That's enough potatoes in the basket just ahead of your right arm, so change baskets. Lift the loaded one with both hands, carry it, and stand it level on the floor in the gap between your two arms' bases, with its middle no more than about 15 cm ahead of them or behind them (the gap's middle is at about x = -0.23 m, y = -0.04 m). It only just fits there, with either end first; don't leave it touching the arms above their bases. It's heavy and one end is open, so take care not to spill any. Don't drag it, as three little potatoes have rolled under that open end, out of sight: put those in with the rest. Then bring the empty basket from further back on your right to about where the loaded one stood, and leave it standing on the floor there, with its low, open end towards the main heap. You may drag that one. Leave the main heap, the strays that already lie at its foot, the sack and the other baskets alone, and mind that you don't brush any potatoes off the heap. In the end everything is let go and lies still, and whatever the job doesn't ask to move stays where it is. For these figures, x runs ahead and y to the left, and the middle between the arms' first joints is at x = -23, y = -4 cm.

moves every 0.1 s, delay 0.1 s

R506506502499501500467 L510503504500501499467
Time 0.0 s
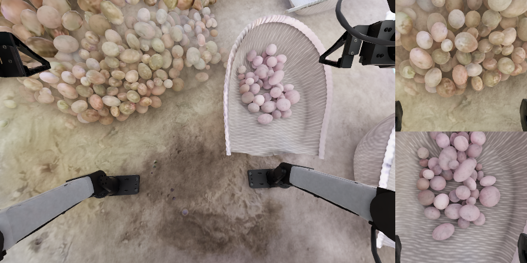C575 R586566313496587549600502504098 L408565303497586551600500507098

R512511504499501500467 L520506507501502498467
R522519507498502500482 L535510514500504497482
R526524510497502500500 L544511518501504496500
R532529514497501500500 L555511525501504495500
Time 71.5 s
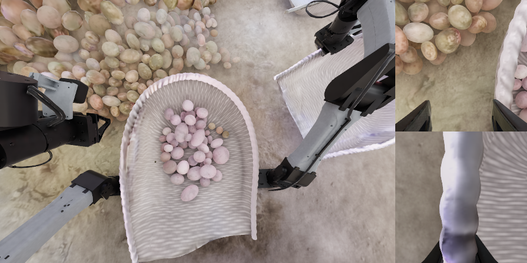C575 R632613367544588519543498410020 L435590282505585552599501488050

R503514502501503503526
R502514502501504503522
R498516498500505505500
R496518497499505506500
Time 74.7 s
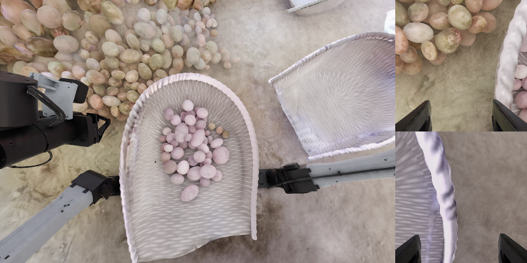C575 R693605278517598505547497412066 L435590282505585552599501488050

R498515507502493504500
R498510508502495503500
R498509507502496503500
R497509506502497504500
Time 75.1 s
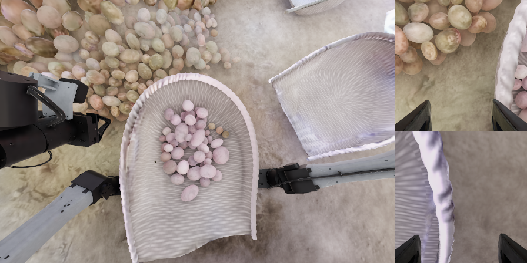C575 R693607277515599506551498414066 L435590282505585552599501488050

R497510506502497504500
R497509505501497504500
R498507504501498503500
R499503503
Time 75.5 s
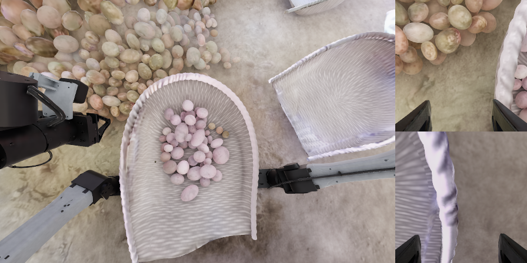C575 R693609278513599508552500415066 L435590282505585552599501488050

R499498502
R499496501
R499496500
R499496500
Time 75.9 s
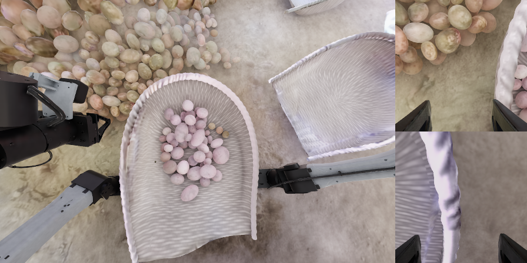C575 R693610279512599509553501415066 L435590282505585552599501488050

R499496500
R499497500
R499498500
R500498500
R500498500
R500498500
R501506503
R503514507500499499500
R505525509
R507531510500499498500
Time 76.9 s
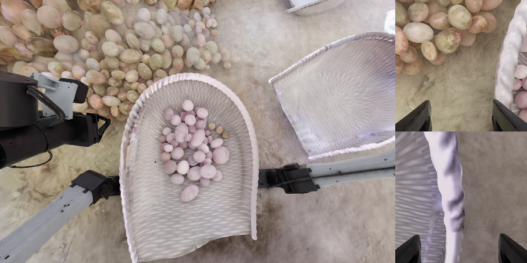C575 R692613280510599508554501416066 L435590282505585552599501488050

R511531508501499496500
R513530506501500495500
R513523504501501495479
R513517503501501495479
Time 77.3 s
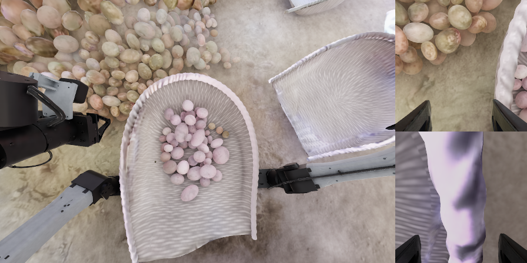C575 R693624282509599508555502417061 L435590282505585552599501488050

R510510503501501495482
R507508501500501497493
R503506500
R503503499
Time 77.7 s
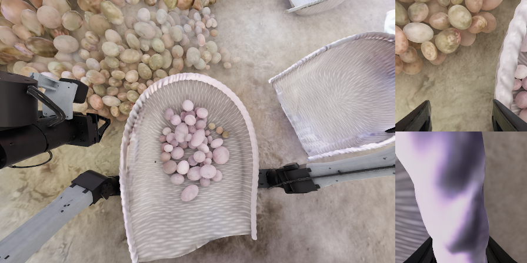C575 R695626283511599509555501417039 L435590282505585552599501488050

R502503499
R502503499
R501503499500501499462
R501502499500501500462
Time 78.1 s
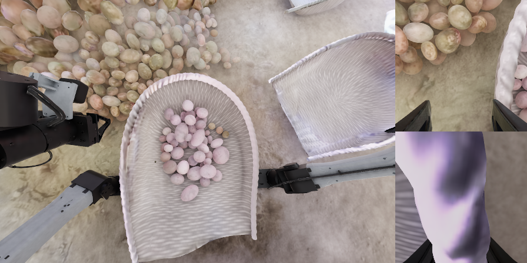C575 R695627283512599509555501417029 L435590282505585552599501488050

R500501499500501500482
R500501500499501500482
R500501500499501500482
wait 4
R498495499499502500490
R495490498499503500490
R490485496499506500490
R485480494500509499490
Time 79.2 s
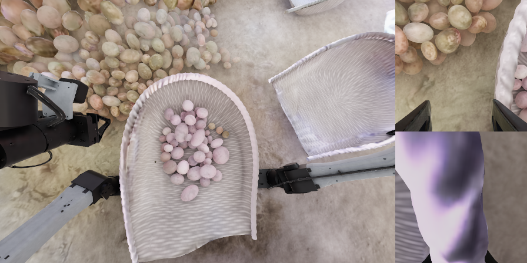C575 R695627283511599510555502417020 L435590282505585552599501488050

R479478493500512499490
R475477492500513498490
R471479491501515497490
R468481490502517497490
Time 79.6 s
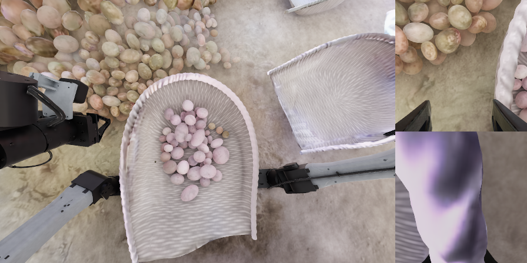C575 R687625281511599505546500411019 L435590282505585552599501488050

R464483491503519496490
R462484492503520496490
R459485493503521495490
R458486494503522495490
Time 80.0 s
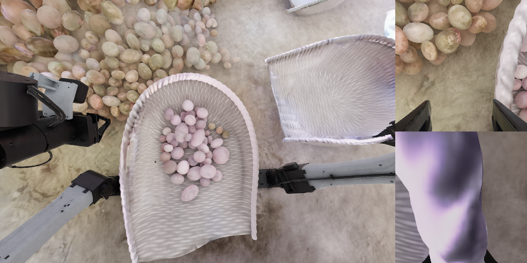C575 R672624278511599502529499404019 L435590282505585552599501488050

R456487495503523495490
R455488496503523496490
R452488496503523496490
R450489496503523496490
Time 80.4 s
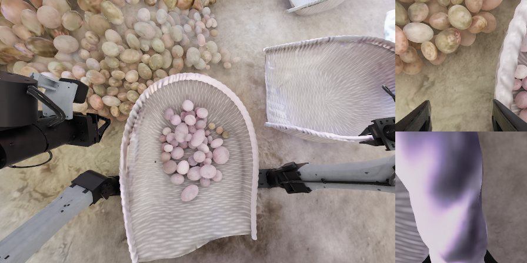C575 R654623277513599499510498401019 L435590282505585552599501488050

R449490498503522496490
R449490500503521496490
R449492501503519497490
R448493502503517497490
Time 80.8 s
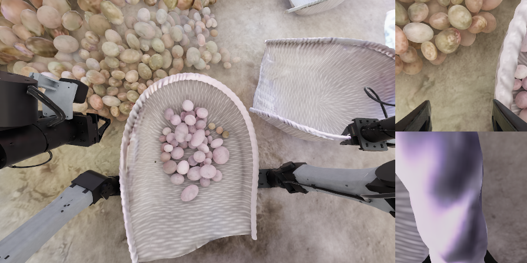C575 R635622275514599495489497401019 L435590282505585552599501488050

R447494502503515498490
R446494501503514498490
R446494500503512499490
R445494500503510500490
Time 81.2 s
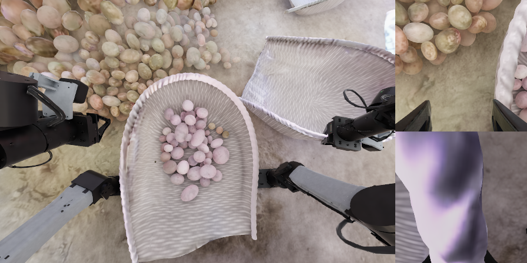C575 R617622275517598493473498404019 L435590282505585552599501488050

R449494498503508502490
R453494496503507502490
R460495494502506502490
R465495493501505502490
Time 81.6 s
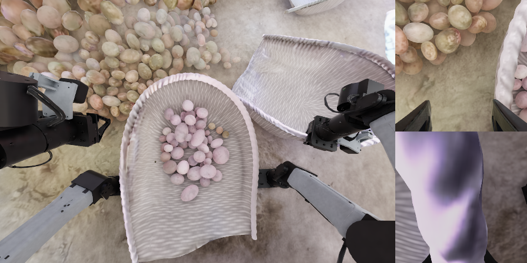C575 R601622275518598494464500407019 L435590282505585552599501488050

R472495493500503502490
R477495493
R483495493500500502490
R487495493
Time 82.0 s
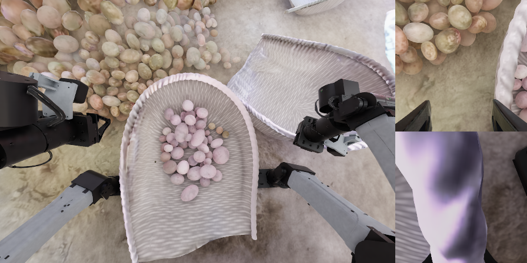C575 R593621275517598494459502409019 L435590282505585552599501488050

R492495493
R496495495498497501490
R498496495498497501490
R499496495498497501490
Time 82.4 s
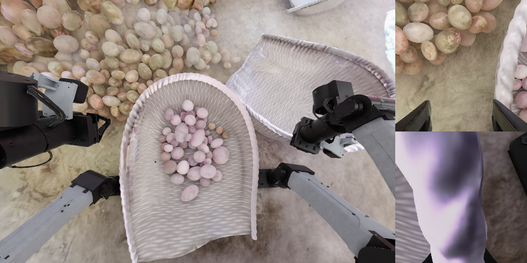C575 R590621274517598495458503409019 L435590282505585552599501488050

R499496496498497501490
R500496495498496501490
R499496496498497501490
R499496496498497501490
R500496496498497501490
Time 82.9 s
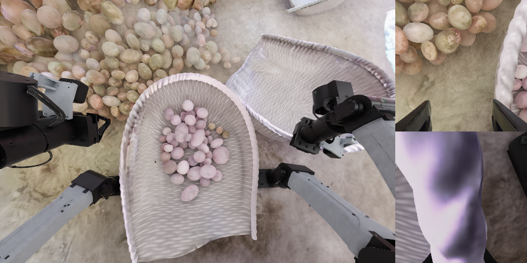C575 R590621274517598495458502409019 L435590282505585552599501488050

R500496497498497501490
R499497497499497501490
R499498498
hold
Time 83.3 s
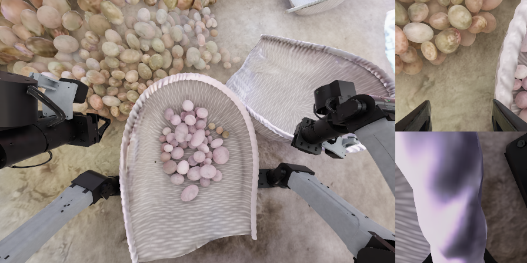C575 R590620273517598494459502409019 L435590282505585552599501488050

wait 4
R499501501
hold
R499501501
hold
R499505501
R499509501
R499513501
R499517501
R499517501
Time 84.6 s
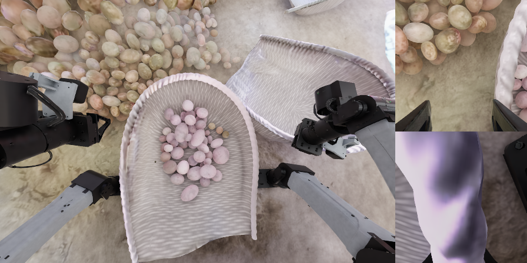C575 R590620272517598494459502409019 L435590282505585552599501488050

R499515502
R499512503500499501532
R499511503499500501532
R500511502500501500526
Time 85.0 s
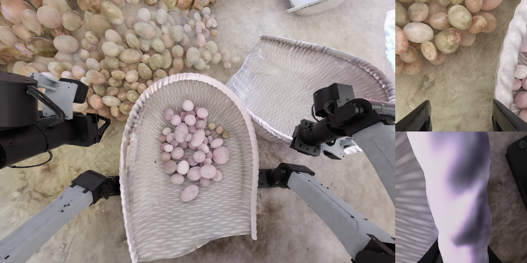C575 R590622272516599495463501407037 L435590282505585552599501488050

R501509502501505499500
R502507501502506499500
R502503502502506499500
R501490501502504499500
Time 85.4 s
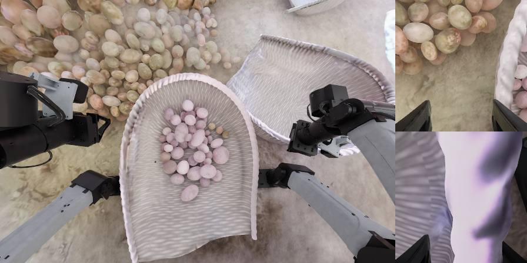C575 R590624273515599494464499407050 L435590282505585552599501488050

R500478501503502499500
R495461502504502501500
R491449503505502503500
R490452502503501503500
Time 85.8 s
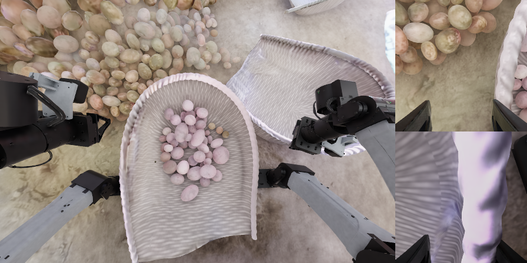C575 R589618275515599499462505408050 L435590282505585552599501488050

R492459502503500502500
R501469501503494498500
R510475501502489493500
R515478502503486491500
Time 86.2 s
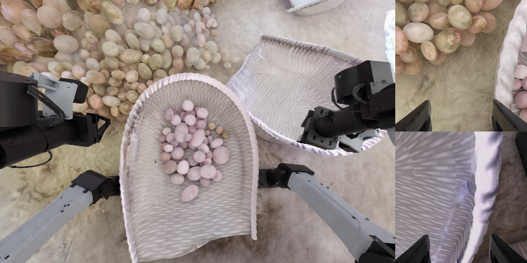C575 R587606278514599507464511407051 L435590282505585552599501488050

R518477505504485489500
R515482503503489491500
R511487501501493493500
R508492500500496495500
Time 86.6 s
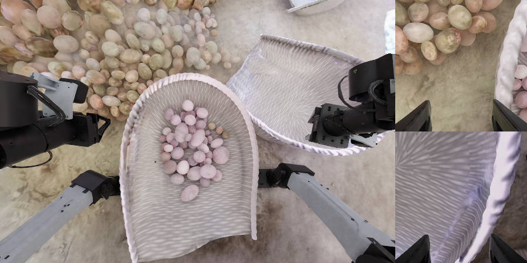C575 R590601280519597513476517404051 L435590282505585552599501488050

R506493500500498496500
R506493500500499496500
R506493500501499496500
R505494499
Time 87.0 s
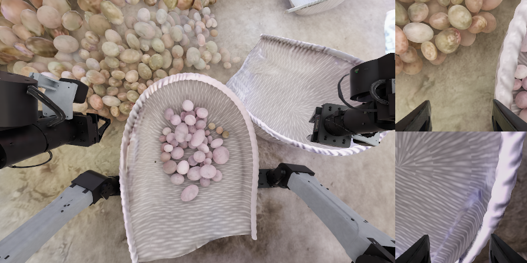C575 R591601280521597513479518404051 L435590282505585552599501488050

R503497498
R502498499
R501499499
hold
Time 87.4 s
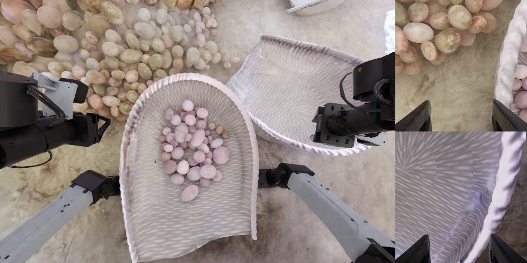C575 R592600279523596514480518404051 L435590282505585552599501488050

hold
hold
hold
hold
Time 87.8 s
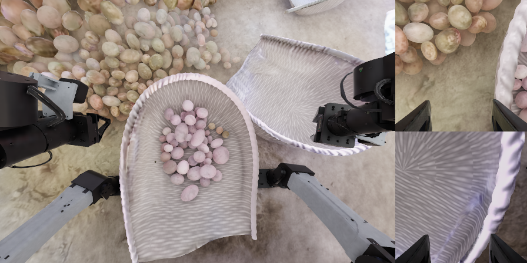C575 R592599279523596514480518404051 L435590282505585552599501488050

hold
hold
hold
hold
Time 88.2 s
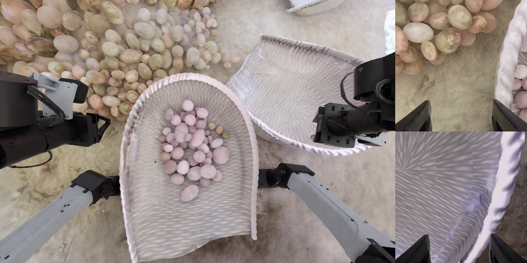C575 R592599279523596514480518404051 L435590282505585552599501488050

hold
hold
hold
hold
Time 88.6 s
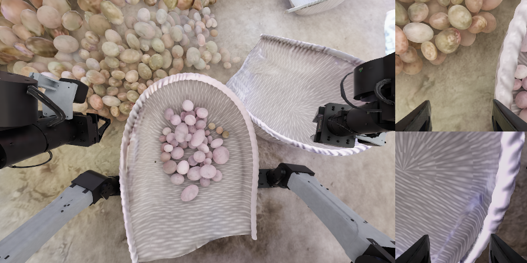C575 R592599279523596514480518404051 L435590282505585552599501488050

done
